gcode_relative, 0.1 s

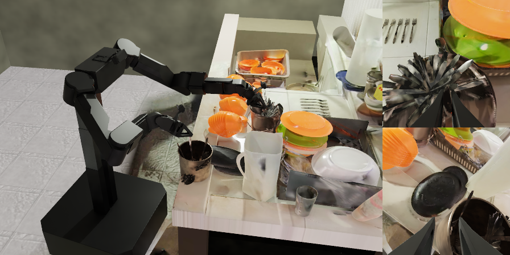R 452 -43 164, 74 40 -54, 62 -70 34, 34. L 722 364 136, 78 10 -62, 14 -99 1, 11. Camera 965 -1397 1189, -29 77 -56, 94 35 0

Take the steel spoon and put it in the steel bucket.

T1 G91 G1 X1.5 Y-0.6 Z-2.7 A0.1 B0.1 C-0.2 S27.3
T2 G91 G1 X1.0 Y0.0 Z-4.2 A0.0 B0.0 C0.0 S0.0
